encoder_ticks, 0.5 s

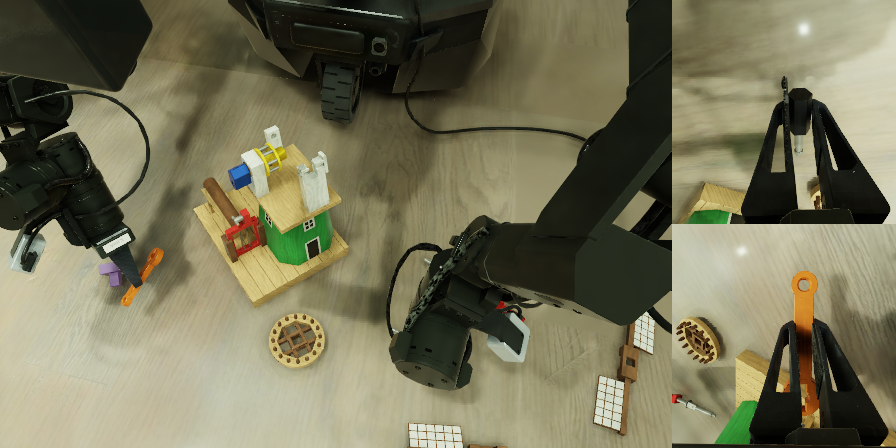R joints 18 106 -35 -75 3 36, 282 -176 75, 33 37 -87, -45 -75 -49, 10. L joints -20 106 -58 -27 15 -89, 257 209 39, -5 -6 -100, 99 -14 -4, 13. Camera 516 163 642, -56 -14 -82, -25 97 0
2252,3252,1651,1193,2082,2456,10,1820,3253,1391,1737,2213,1032,13

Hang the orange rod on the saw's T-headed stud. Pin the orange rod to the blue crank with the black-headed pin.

2215,3250,1630,1238,2288,2400,0,1792,3262,1366,1763,2220,1201,0
